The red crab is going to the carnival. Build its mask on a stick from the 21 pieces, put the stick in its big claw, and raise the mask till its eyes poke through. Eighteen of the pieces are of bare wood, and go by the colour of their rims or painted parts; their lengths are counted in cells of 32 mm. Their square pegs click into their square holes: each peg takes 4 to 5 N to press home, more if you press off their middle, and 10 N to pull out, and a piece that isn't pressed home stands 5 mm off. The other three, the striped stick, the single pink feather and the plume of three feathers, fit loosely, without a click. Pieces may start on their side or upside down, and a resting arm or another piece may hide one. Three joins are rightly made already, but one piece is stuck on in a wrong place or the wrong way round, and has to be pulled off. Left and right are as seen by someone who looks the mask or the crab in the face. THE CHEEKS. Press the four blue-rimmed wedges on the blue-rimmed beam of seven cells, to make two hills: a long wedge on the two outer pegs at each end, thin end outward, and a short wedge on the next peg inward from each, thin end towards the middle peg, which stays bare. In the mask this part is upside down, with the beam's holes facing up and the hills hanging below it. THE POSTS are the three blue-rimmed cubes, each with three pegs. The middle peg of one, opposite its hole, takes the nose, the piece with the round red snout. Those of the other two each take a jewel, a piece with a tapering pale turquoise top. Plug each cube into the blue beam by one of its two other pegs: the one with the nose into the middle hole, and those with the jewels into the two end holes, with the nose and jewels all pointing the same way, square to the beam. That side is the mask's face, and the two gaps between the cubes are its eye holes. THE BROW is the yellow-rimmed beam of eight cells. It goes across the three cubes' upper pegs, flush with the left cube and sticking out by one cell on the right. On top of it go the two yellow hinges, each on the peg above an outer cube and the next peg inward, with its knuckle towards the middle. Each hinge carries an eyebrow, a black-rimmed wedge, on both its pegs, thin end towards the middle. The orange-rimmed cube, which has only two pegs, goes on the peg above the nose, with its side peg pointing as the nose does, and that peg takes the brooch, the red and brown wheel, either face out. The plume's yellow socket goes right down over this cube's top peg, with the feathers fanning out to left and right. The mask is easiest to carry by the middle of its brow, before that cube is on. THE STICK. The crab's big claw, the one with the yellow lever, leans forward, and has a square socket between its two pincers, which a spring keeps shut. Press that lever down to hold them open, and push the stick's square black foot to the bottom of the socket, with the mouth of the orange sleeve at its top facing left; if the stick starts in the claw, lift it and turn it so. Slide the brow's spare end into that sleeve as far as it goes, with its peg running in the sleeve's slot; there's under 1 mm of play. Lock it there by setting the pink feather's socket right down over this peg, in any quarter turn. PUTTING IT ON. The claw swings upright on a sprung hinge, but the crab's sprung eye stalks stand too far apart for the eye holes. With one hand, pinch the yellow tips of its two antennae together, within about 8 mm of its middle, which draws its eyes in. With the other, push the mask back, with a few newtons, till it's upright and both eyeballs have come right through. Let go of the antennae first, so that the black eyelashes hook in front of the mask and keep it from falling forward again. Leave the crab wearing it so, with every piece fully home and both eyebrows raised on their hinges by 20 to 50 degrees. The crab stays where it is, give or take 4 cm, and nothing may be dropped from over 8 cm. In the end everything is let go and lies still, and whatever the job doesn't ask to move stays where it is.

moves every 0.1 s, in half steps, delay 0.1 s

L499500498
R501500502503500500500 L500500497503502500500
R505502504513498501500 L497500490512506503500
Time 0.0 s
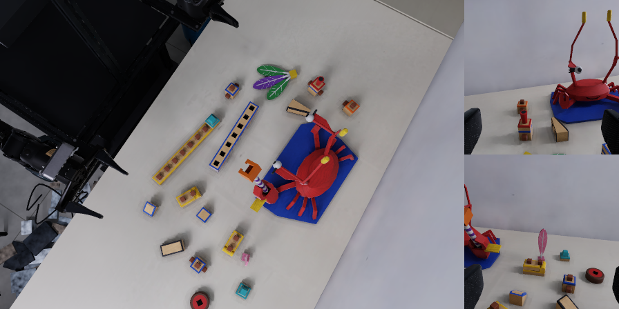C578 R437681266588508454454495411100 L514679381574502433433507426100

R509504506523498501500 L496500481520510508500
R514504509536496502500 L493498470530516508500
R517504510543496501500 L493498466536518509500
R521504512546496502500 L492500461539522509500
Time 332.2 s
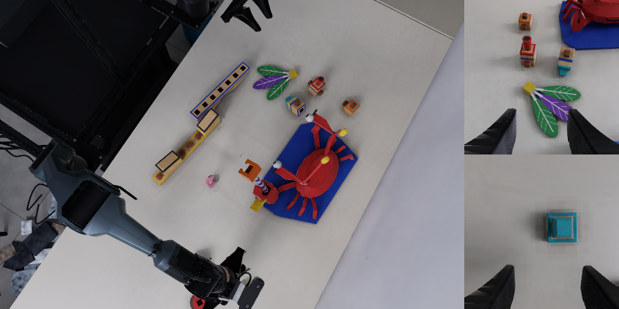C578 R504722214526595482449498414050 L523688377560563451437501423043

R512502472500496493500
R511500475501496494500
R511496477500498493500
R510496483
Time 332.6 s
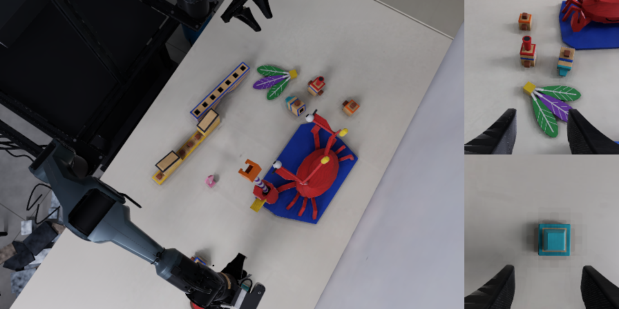C578 R505725211528595484451499413050 L523688377560563451437501423043

R509500486
R512502486
R511498487
R509492489
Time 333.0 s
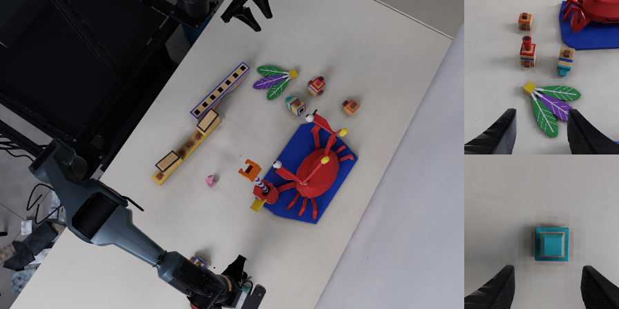C578 R506727210528595485452500412050 L523688377560563451437501423043

R509488489498500494500
R509486489498500494500
R509486489498500494500
R507486490498500494500
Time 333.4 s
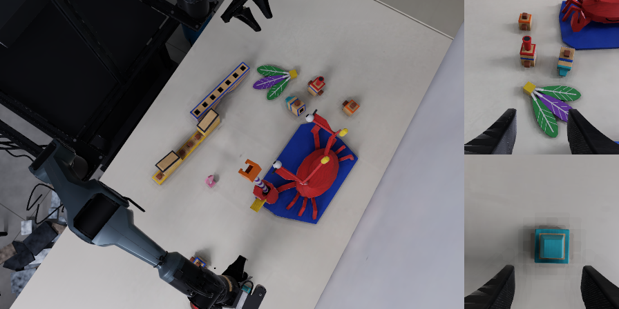C578 R506728210528595485452500412050 L523688377560563451437501423043

R507488490498500494500
R506488491
R506488491
R506488491498502494500
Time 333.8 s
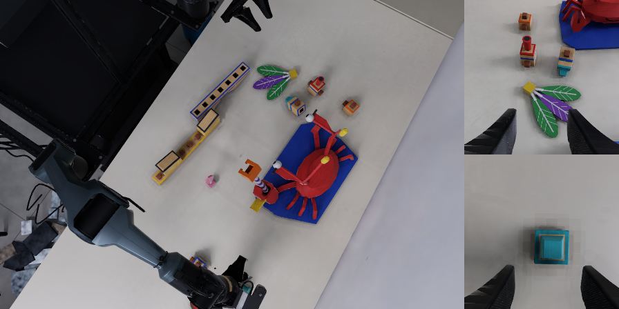C578 R506727209528595485452500412050 L523688377560563451437501423043

R506488491498502494500
R506488491
R506488491498502494500
R506488491
R507488493
R504490495
R503492498
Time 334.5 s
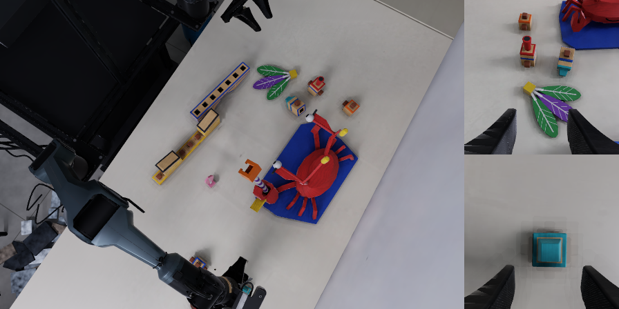C578 R506727209529594484452500412050 L523688377560563451437501423043

R503492498
R503492498
R503492498
R503492498
R503492498
R503492498
R503492498
R503492498
R503492498
R502494499
R500496500
hold
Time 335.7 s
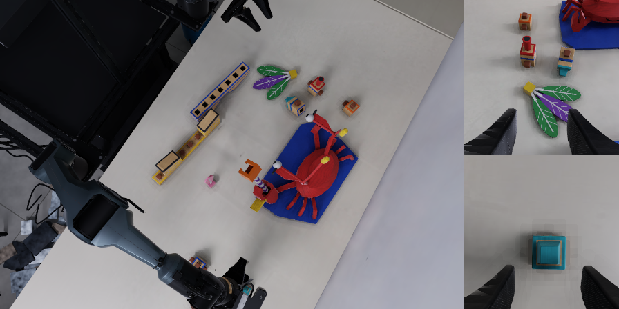C578 R507727208530594484452501413050 L523688377560563451437501423043

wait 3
R504504499
R509512496
R514522495
R515532497500498500500
R514540499
R511534502
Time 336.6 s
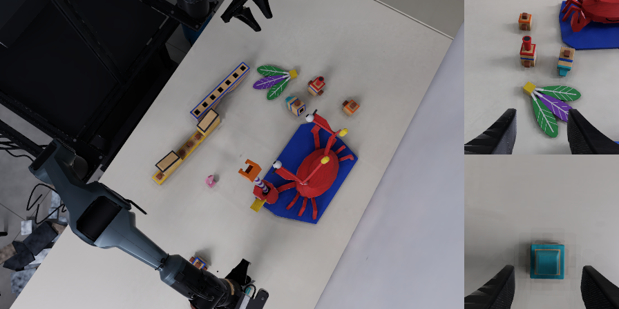C578 R509729207531594483452500412050 L523688377560563451437501423043

R511528502
R512524503
R513526505
R512526506
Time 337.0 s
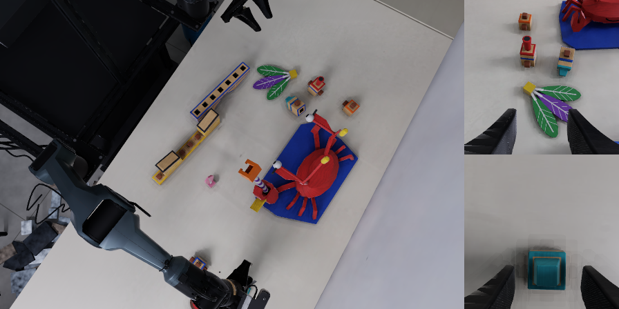C578 R510731206531594483452500412050 L523688377560563451437501423043

R509526506
R509522506
R506518505
R505514506
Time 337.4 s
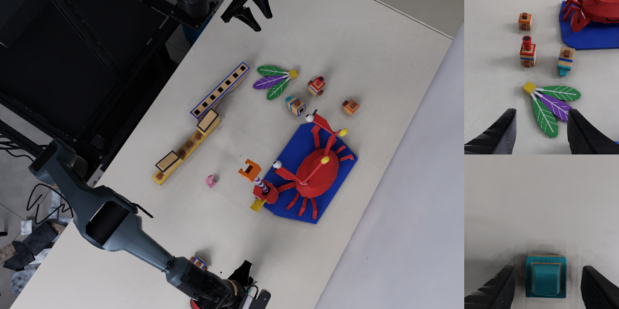C578 R510733206531594483452500412050 L523688377560563451437501423043

R506514508501498502460
R506514508501498502460
R505514506501498502464
R501518509502498503476
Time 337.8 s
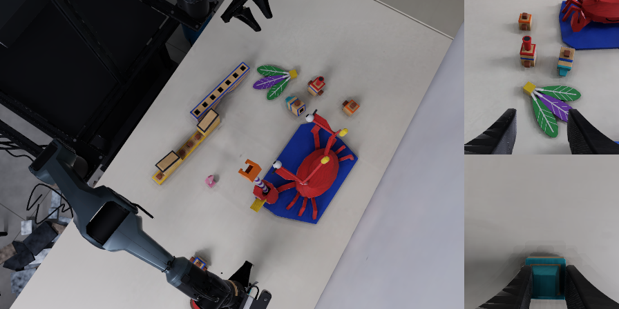C578 R511733206532593483452500412025 L523688377560563451437501423043

R501516509501498502476
R503516510501498502476
R503516510
R500516510
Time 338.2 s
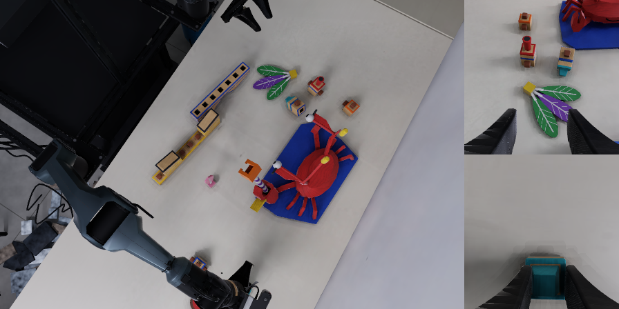C578 R511733205532593483452500412025 L523688377560563451437501423043

R500516510
R500516510
R501516512
R500516510
R500516510
R500516510
R500516510
R500516510
R500516510
R501514509
R501514509
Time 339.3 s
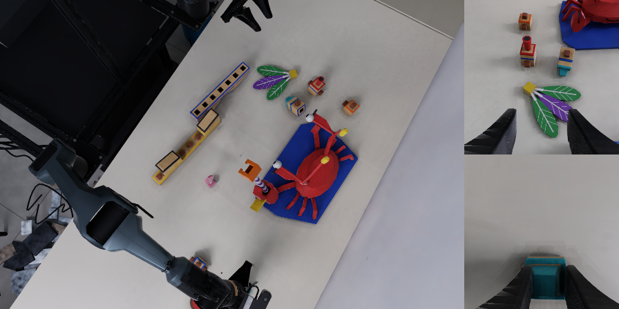C578 R511733206532593483452500412025 L523688377560563451437501423043

R501514509
R501514509
R501514509
R501514509
R500514507
R500512507
R500512507
R500512507
R500512507
R500512507
R499512506
R497512507
R497512507
R497512507
R497512507502498503533
R497512507502498503533
R499510506502500503525
R494504499501500502506
R496488491
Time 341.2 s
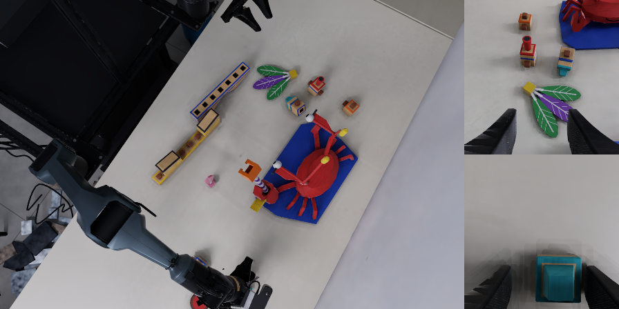C578 R512736208531594485454501411055 L523688377560563451437501423043

R496486491
R496486491
R494478492
R490470493
R485456496
R480442497
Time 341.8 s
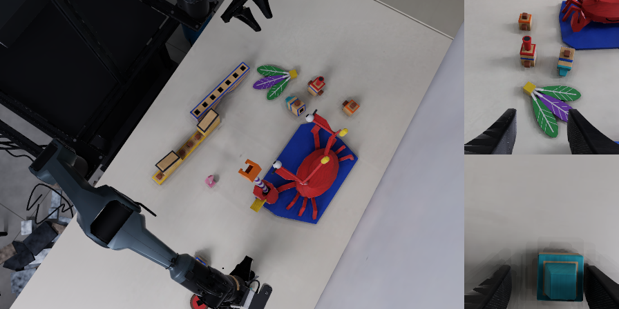C578 R511737209530594485454501411055 L523688377560563451437501423043

R480428497
R483418497
R487424495
R485436493
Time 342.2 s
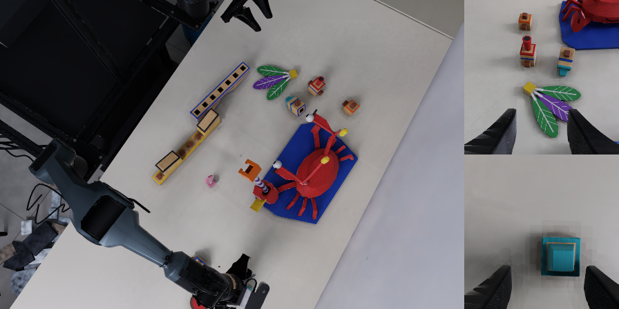C578 R509729210530594485454501411055 L523688377560563451437501423043

R489452491
R490462490
R492466489
R493468487
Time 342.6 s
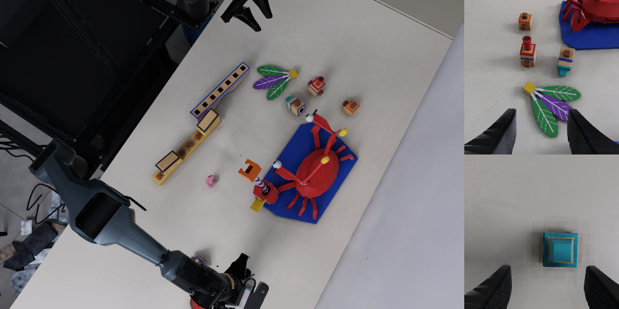C578 R508728211530594485454501411055 L523688377560563451437501423043

R493466487
R493466487
R493466487
R493466487
R495466486
R495466486
R495466486
R495466486
R495466486
R495466486
R495470486
R496478488
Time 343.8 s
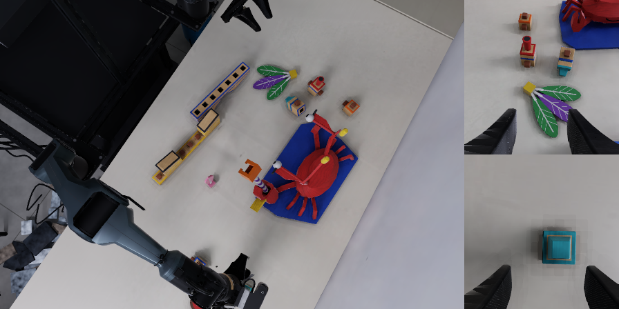C578 R508726211530594485454501411055 L523688377560563451437501423043

R500488493
R500492497
R500494497
R500494497
R500494497
R500494497
R500494497
R500494497
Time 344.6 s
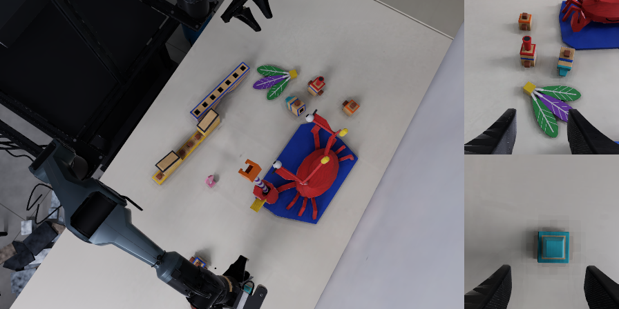C578 R507724210531594485453501411055 L523688377560563451437501423043

R500496497
hold
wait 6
R498496497501500502496
R495492494
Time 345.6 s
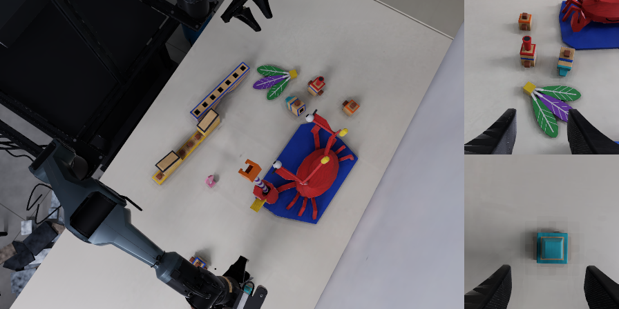C578 R507723209531594484453501412055 L523688377560563451437501423043

R498500494
R501514494
R503522498
R506528498
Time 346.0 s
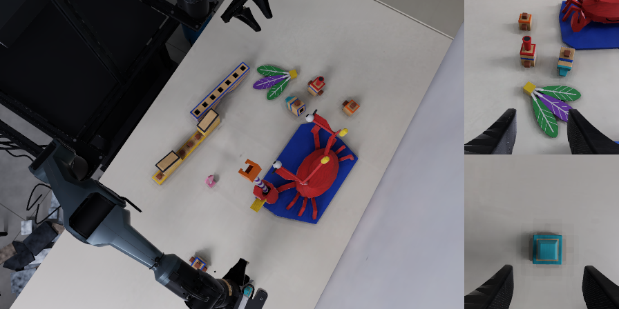C578 R508721208531594484453500412053 L523688377560563451437501423043

R504528499
R504526499
R503524500
R503522500
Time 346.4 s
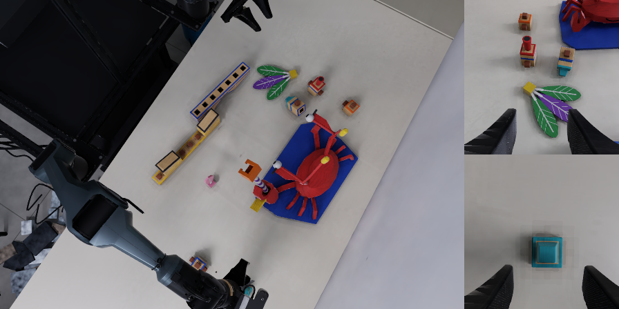C578 R508723208531594484453500412053 L523688377560563451437501423043

R503520500
R503518500
R503516500
R503516500
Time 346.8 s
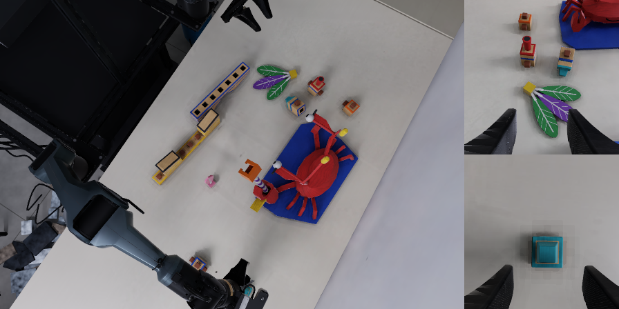C578 R508724208531594484453501412053 L523688377560563451437501423043

R503514500
R503512500
R503510500
R503508500
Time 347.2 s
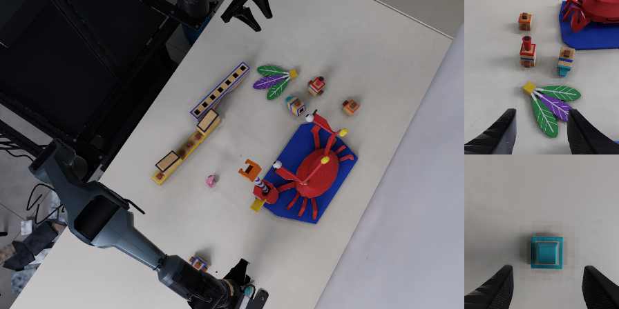C578 R508725208530594484453501412053 L523688377560563451437501423043

R501506502
hold
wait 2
R504510499
R507518500
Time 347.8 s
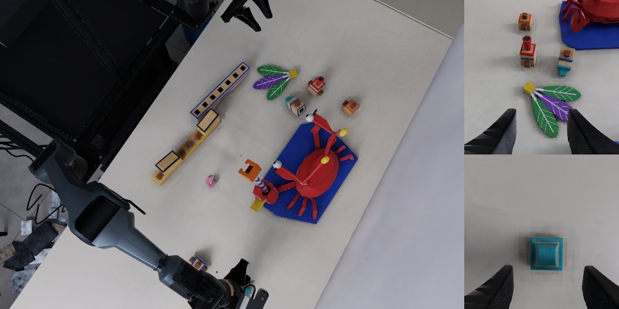C578 R508726208530594484453501412053 L523688377560563451437501423043

R512528496500498500500
R514530495
R515526497
R512516499
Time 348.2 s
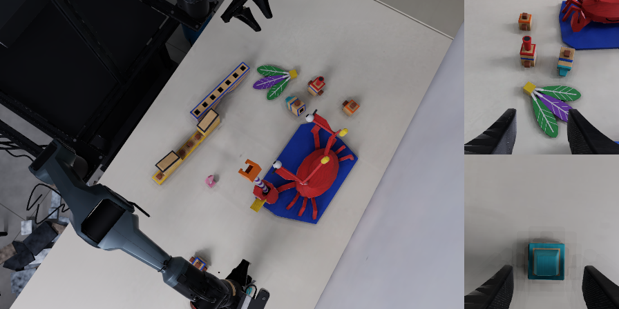C578 R509730207530594485454501411053 L523688377560563451437501423043

R510512500
R512510499
R513512501
R513514501499498498500
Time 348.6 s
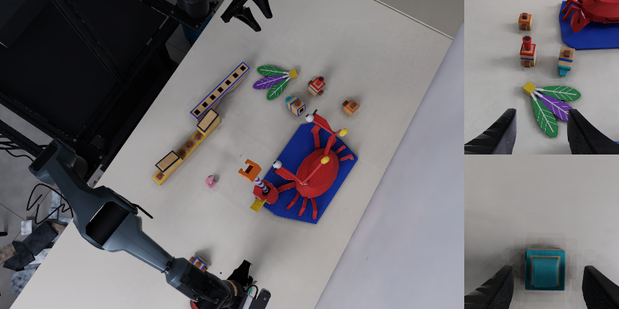C578 R510733206530594485454501411053 L523688377560563451437501423043

R510512500
R510510503
R508506504
R507502503
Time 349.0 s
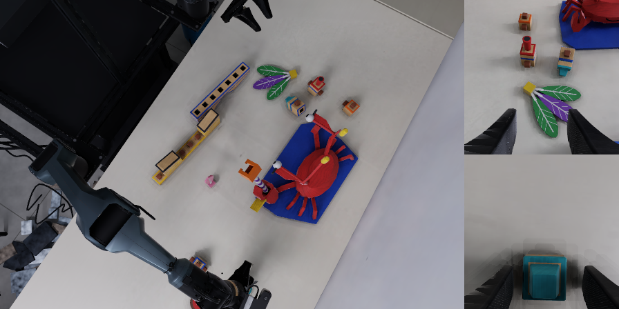C578 R511735206530594485454501411053 L523688377560563451437501423043

R505498504500498497460
R505498504499498498460
R505498504500498500463
R502500503500500500471
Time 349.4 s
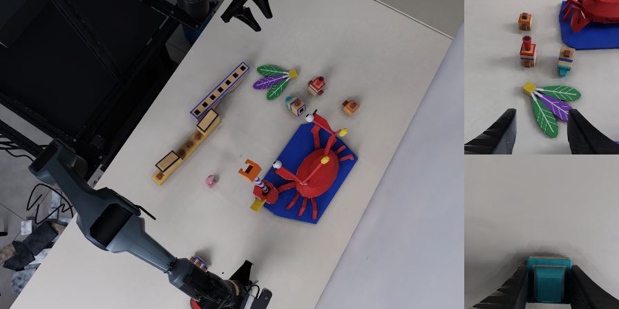C578 R511735206532594485454501411030 L523688377560563451437501423043

R501500504500500500471
R501500504501500502471
R501500504
R501500504
R501500504
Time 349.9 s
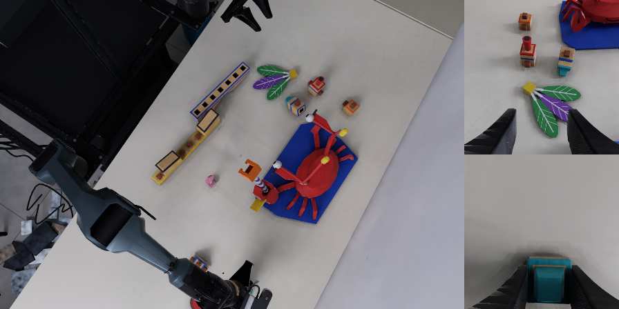C578 R512735206532594484454501411030 L523688377560563451437501423043

R499500506
R498500504
R498500504
R498500504
R499500506
R498500504
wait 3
R500496503
R500486503
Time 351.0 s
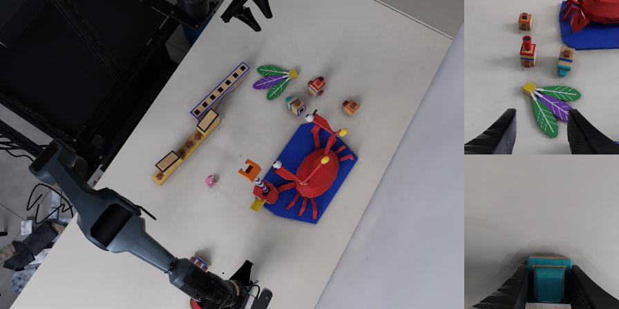C578 R511735206531594485454501411030 L523688377560563451437501423043

R500474503
R498456504
R494438505
R482428513498506497490
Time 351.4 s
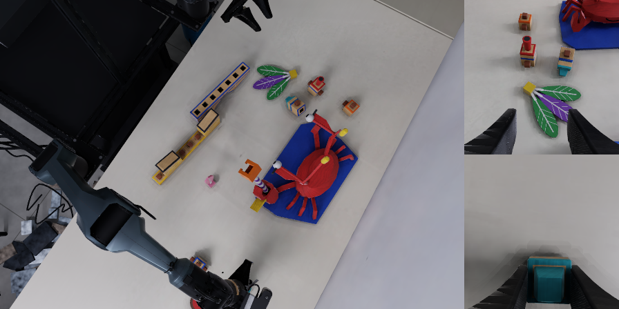C578 R511734207530595487455502411030 L523688377560563451437501423043

R471426521498508497490
R453438531499512498490
R446448534496512498490
R439456539496514498490
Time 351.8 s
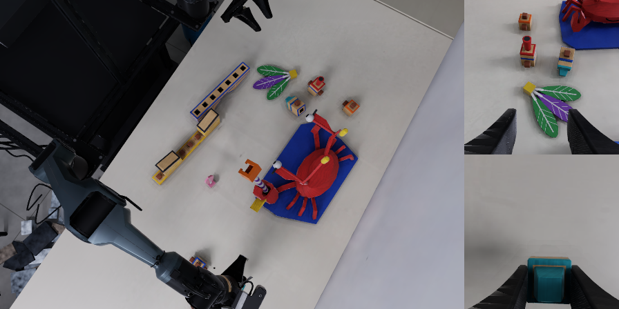C578 R504722212529595486450502414030 L523688377560563451437501423043

R438458540495514496490
R457468526495510496490
R457472526495508496490
R452474529496508495490
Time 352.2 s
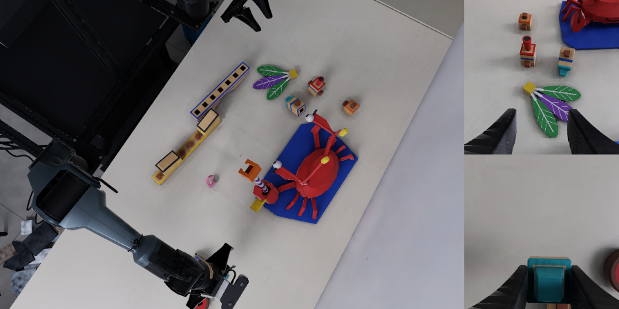C578 R495718218528595483445501417030 L523688377560563451437501423043

R455478530498508497490
R459482525498506497490
R464488521495506496490
R467490519495504496490
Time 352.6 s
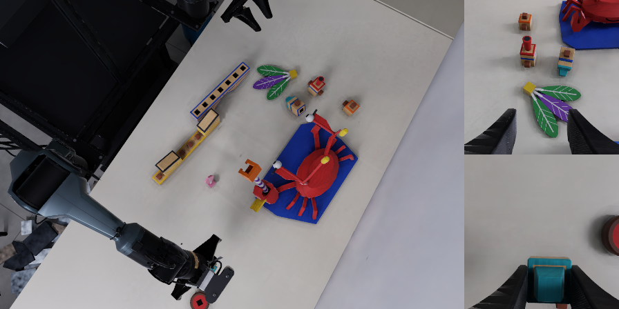C578 R486716224527595482441502419030 L523688377560563451437501423043

R473492514495504496490
R482498506
R487502499
R489504495
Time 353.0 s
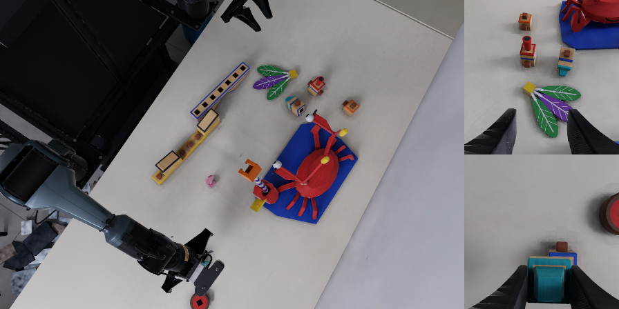C578 R483716226527594481440501420030 L523688377560563451437501423043

R492504496
R495504494
R496504491
R497504490
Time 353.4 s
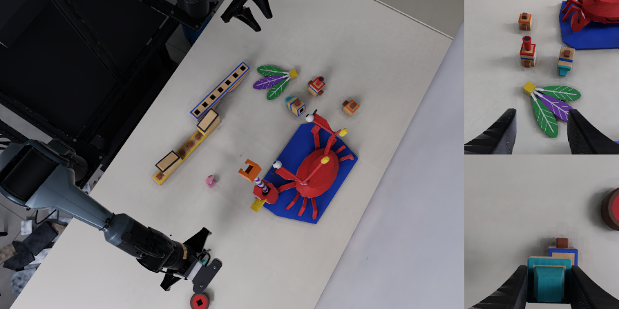C578 R482718227528594481440501420030 L523688377560563451437501423043

R496502491
R496502491
R495502494
R495502494
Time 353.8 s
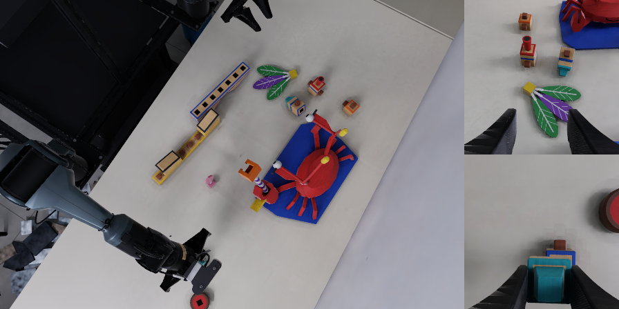C578 R482718226528594480440501420030 L523688377560563451437501423043

R496502495
R498500494
R498500494
R498500494
R496500495
R498500494
R496500495
R498500497
R498502497
R498500497
R498500497
R498500497
R498500497
R498500497
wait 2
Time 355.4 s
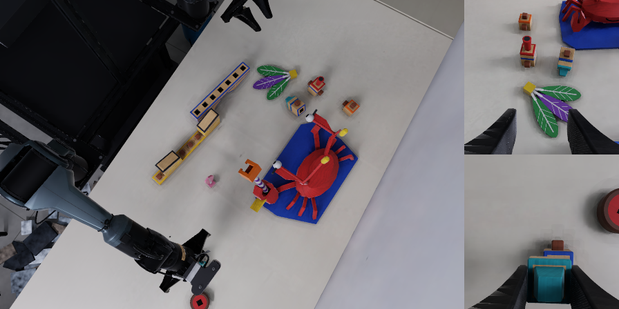C578 R481718226528594480440501420030 L523688377560563451437501423043

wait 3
R499502498
R498506497
R496512495
R496516495
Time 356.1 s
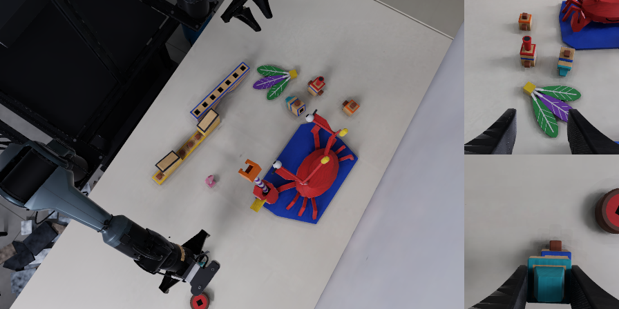C578 R481719225529594479440501420030 L523688377560563451437501423043

R498516497
R499518498
R497522500
R497524500
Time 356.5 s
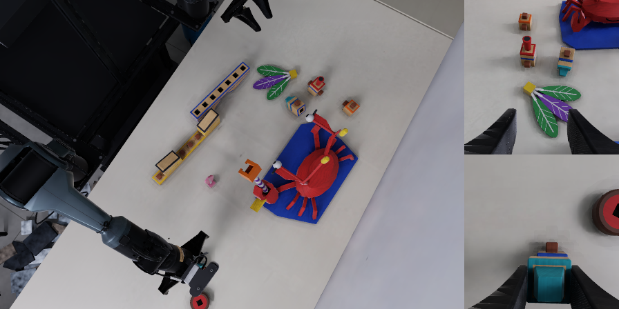C578 R481720224529593479441500420030 L523688377560563451437501423043

R497524500
R497520500
R497516500
R498512501
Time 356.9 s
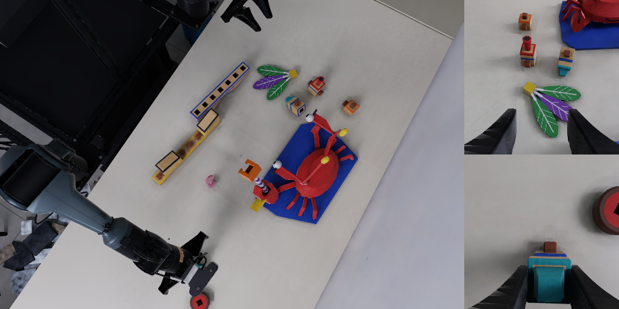C578 R480722224529593479441500420030 L523688377560563451437501423043

R500512500
R500512503
R500510503
R500510503
R500510503
R500510503
R500510503
R500510503
R501508502
R501504502
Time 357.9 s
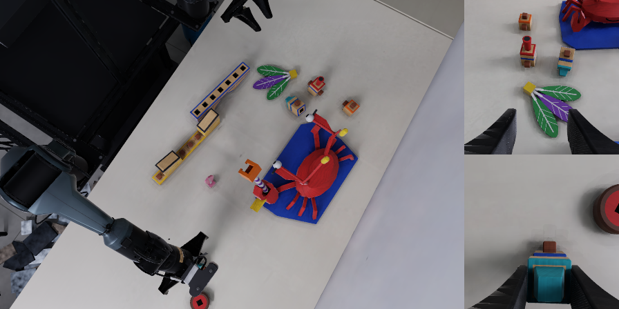C578 R480723224529593479440501420030 L523688377560563451437501423043

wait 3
R500502500
R500506497
R500508497
R500508497
R500504497
